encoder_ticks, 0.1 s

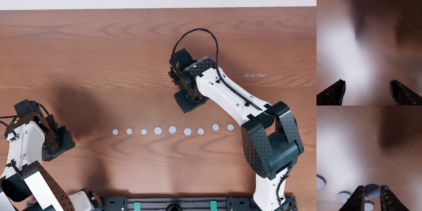R joints 32 117 87 -59 0 0, 331 -50 64, 2 2 -100, 51 -86 -1, 18. L joints 30 85 44 -50 1 0, 185 363 56, -1 -1 -100, 52 -85 0, 38. Camera 30 25 906, 33 4 -94, 0 -100 -4
2408,3378,3040,1377,2043,2050,18,2394,3018,2549,1475,2059,2050,38

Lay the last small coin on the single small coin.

2533,3420,3110,1356,2045,2061,3,2394,3018,2549,1475,2059,2050,39
